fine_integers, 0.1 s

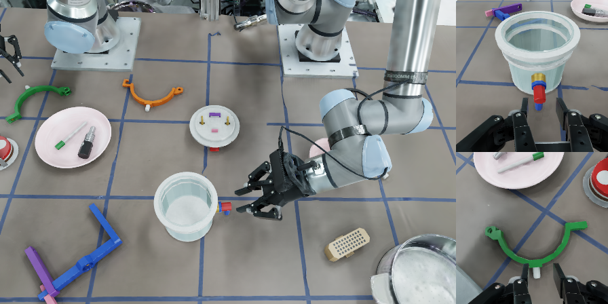R 218 -546 75, 24 31 -92, 62 -78 -10, 34. L 592 86 85, 7 -78 -62, -100 -8 -1, 38. Camera 876 14 801, -50 5 -86, 1 100 5
21809,-54580,7505,-27292,-9157,-4955,3387,59181,8621,8531,17598,-16286,8625,3815

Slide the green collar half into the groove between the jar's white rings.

19316,-55727,6366,-27271,-10234,-5873,3361,59177,8626,8533,17604,-16276,8613,3747
